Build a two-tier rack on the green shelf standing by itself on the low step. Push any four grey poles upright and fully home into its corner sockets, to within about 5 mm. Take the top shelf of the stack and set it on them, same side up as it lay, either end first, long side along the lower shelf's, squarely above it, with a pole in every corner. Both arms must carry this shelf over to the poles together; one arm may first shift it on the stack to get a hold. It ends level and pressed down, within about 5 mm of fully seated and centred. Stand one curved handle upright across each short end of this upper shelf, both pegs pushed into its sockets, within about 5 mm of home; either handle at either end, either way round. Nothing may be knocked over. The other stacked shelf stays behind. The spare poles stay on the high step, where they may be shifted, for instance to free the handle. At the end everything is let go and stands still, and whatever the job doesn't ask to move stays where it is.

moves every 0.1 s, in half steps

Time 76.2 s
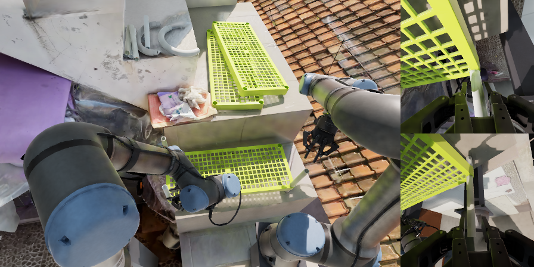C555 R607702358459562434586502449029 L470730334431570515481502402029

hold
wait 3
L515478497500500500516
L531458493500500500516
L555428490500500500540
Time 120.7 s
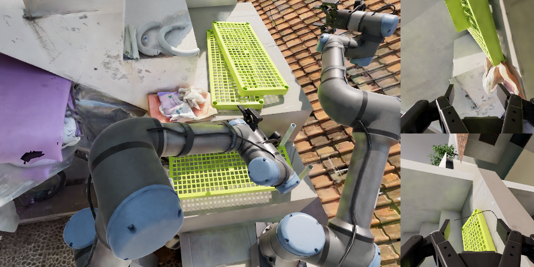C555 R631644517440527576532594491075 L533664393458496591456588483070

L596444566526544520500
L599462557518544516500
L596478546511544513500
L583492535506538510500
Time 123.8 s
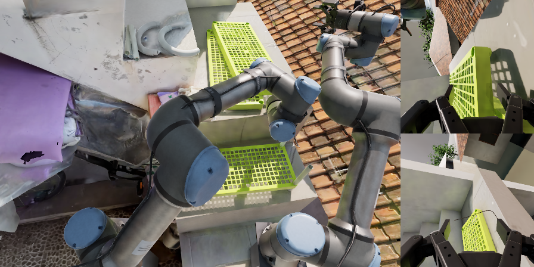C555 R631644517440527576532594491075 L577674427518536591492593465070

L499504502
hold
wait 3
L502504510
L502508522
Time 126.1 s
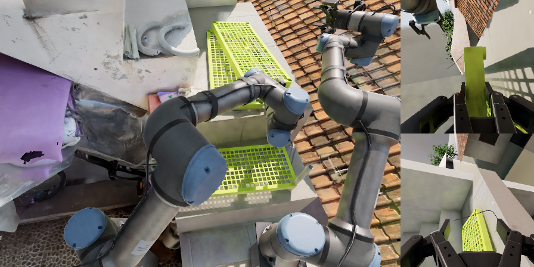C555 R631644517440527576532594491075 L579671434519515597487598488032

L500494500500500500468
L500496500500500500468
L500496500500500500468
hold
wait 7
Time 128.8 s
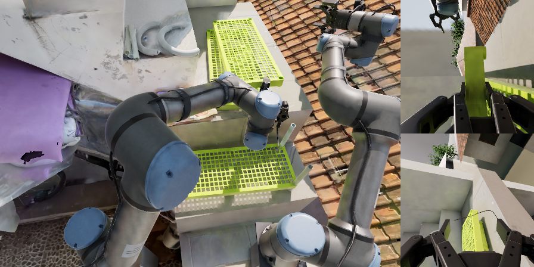C555 R631644517440527576532594490075 L566665429529507596502600492032

L469496490501506489490
L469492490501506489490
L469492490501506489490
L480496494502504492490
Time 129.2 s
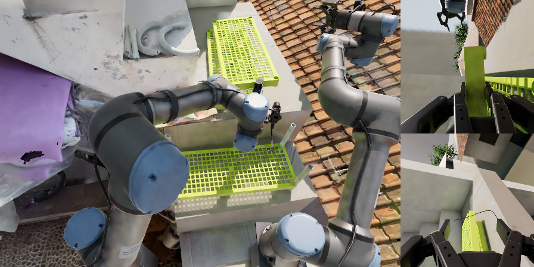C555 R631644517440527576532594490075 L561663427532504595508599492032

L480496494502504492490
L479496493502504492490
L469494490501506489490
L469494490501506489490
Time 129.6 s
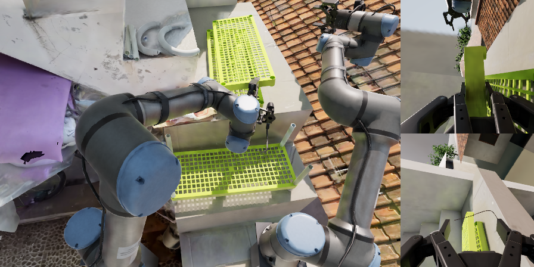C555 R631644517440527576532594490075 L557662426535501594513599493032

L469494490502506488490
L471496491501506489490
L472496492501506489490
L480496494499504493490
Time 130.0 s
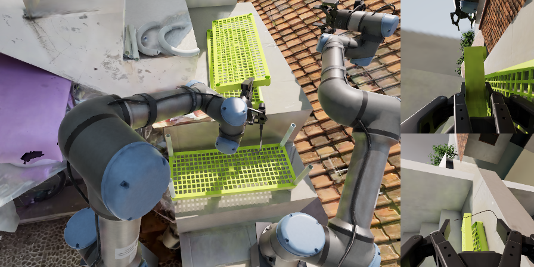C555 R631644517440527576532594490075 L551661425539498592520598494032

L482498495501502494490
L482498495501502494490
L480500494502504492490
L482498495500504491490
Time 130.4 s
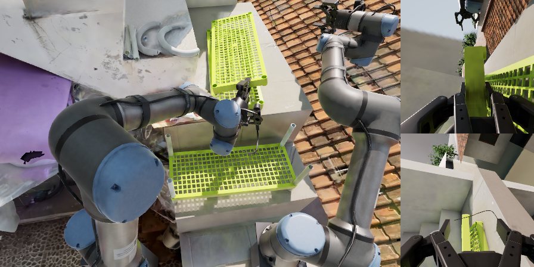C555 R631644517440527576532594490075 L548660424540496592524597494032

L485500494501504494490
L487500495
L488502496500502496490
L488498498
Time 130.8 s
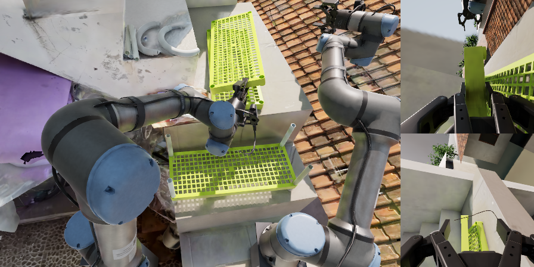C555 R631644517440527576532594490075 L546659423541494591526596494032

L488500496500502496490
L490502497499502497490
L492502498500502496490
L492502498
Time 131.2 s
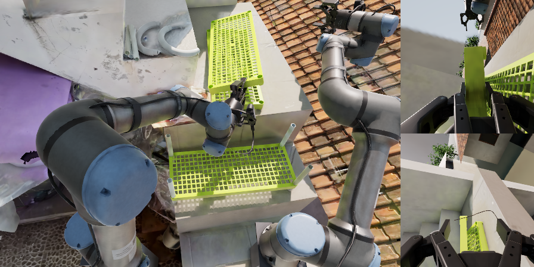C555 R631644517440527576532594490075 L544659423542493591529596494032

L492502498501502498490
L495502497
L495500497499502497490
L495500497
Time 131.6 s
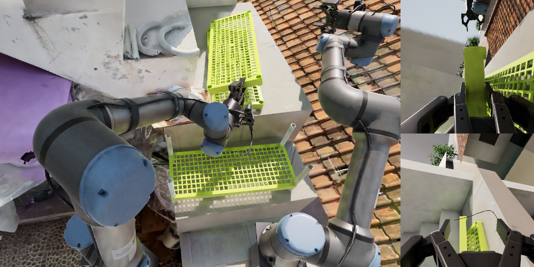C555 R631644517440527576532594490075 L543659422543492590530595494032

L494502499500502496490
L494504499
L494504499
L495502497
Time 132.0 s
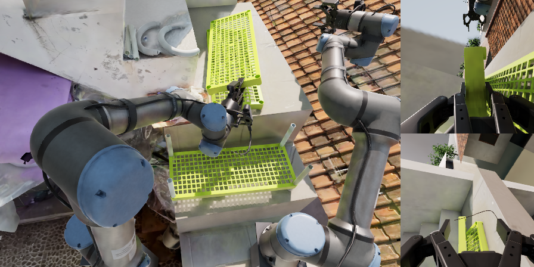C555 R631644517440527576532594490075 L542658422543491590531595494032

L495502497499502497490
L495502497
L494502499
L496504498
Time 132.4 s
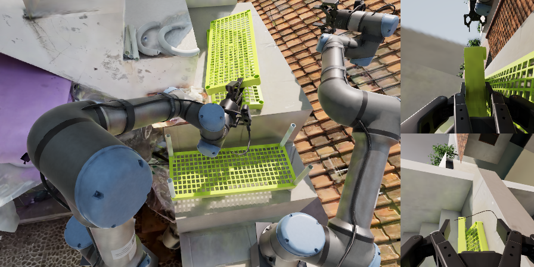C555 R631644517440527576532594490075 L541658422544491590532595494032

hold
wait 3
R425514522497492501500
R255550557495470502500
R271548553495472502500
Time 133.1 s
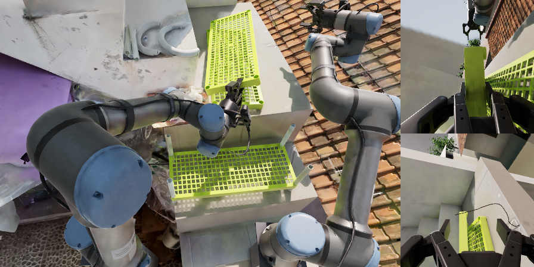C555 R609648523434528569532594492075 L541658422544491589532595494032

R196564546492462503500
R251548523493470501500
R286542516495474502500
R440512502500494500500
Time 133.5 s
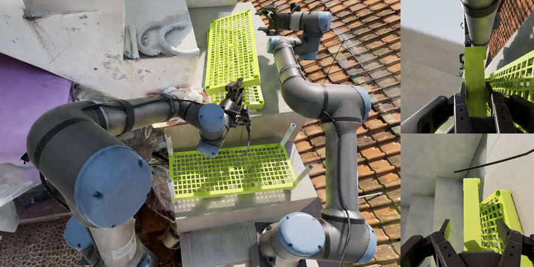C555 R569656527423530556532594494075 L541659422544491589532595494032

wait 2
R498496499
R498496499
R498496499
R498496499
R498496499
R500496500
R500496500
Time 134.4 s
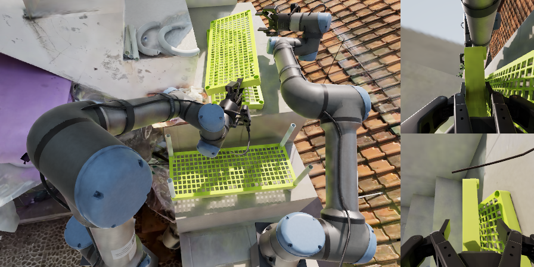C555 R569657527423530556532594494075 L541659422544491589532595494032

hold
hold
hold
R493502505500500500485
R488502510500500500485
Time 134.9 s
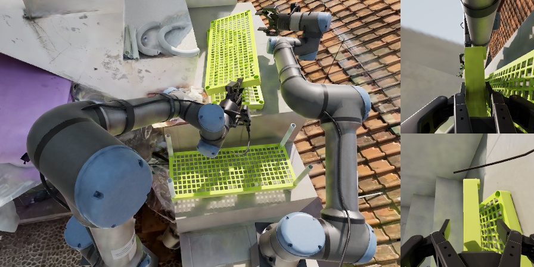C555 R569656528423530557532594494068 L541659422544491589532595494032

R485504512500500500486
R486518513
R487518511
R488518510
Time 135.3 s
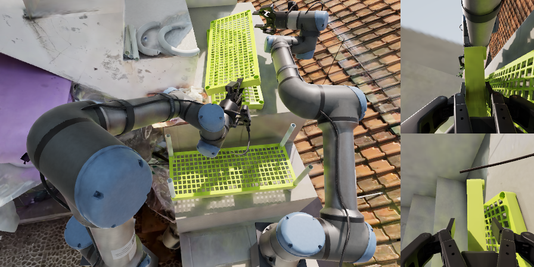C555 R566655529423530557532594495060 L541659422544491589532595494032

R489516508
R489516508
R491516509
R494516508
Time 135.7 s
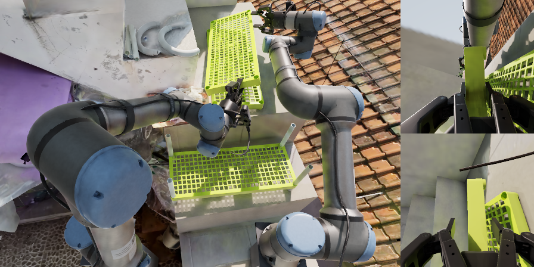C555 R564656530423530557532594495060 L541659422544491589532595494032

R494516508
R495514506
R495516506497500501488
R495514504497500501488
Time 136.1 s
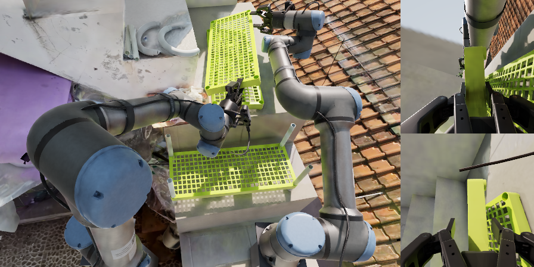C555 R563656531423530557532594494055 L541659422544491589532595494032

R495516504498500499488
R495514504
R495514504
R495514504
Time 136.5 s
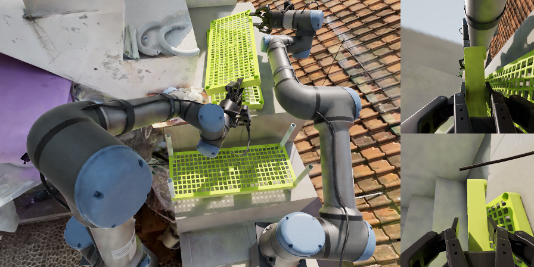C555 R563656532423530557533594494048 L541659422544491589532595494032

R495516504
R497516505
R495514504
R495514506
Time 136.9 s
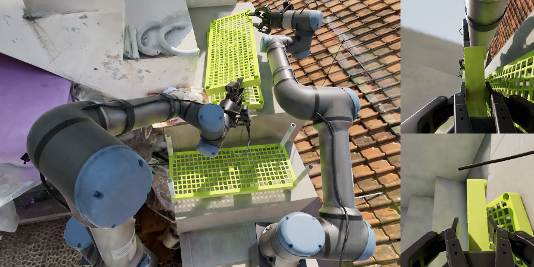C555 R562657532423530557533594494048 L541659422544491589532595494032

R495516506
R497516505
R498516504497500501460
R499514502497500501460
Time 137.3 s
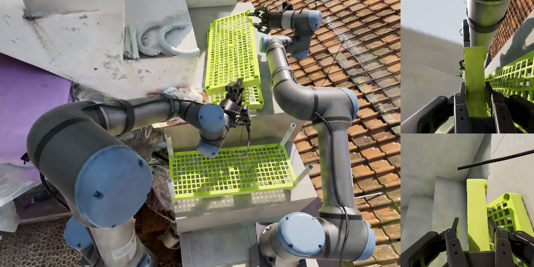C555 R561657533423530557533594494048 L541659422544491589532595494032

R499512502497500501460
R499512502500498500469
R499512502500498500469
R500508500500500500469
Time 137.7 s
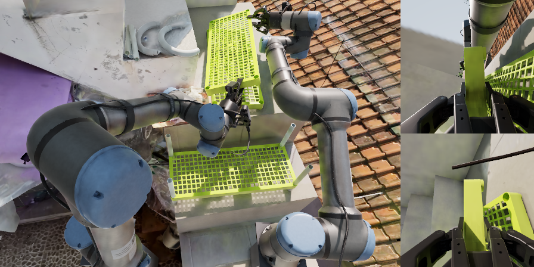C555 R561658533423530556532594494032 L541659422544491589532595494032

R502506501
hold
hold
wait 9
R500478500502500505490 L500478500502500505490
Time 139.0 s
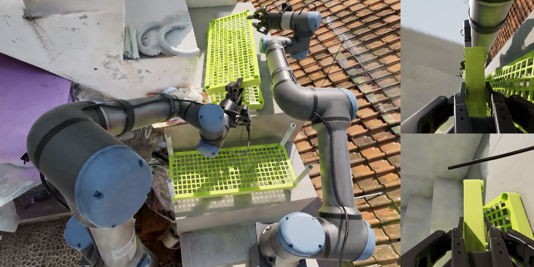C555 R561659533423530556532594494032 L541659422544491589532595494032

R500456500502500513490 L500456500503500511490
R507462490502496513490 L502460492503502511490
R516486479498492508490 L504482484502504505490
R519504472496490503490 L506500476
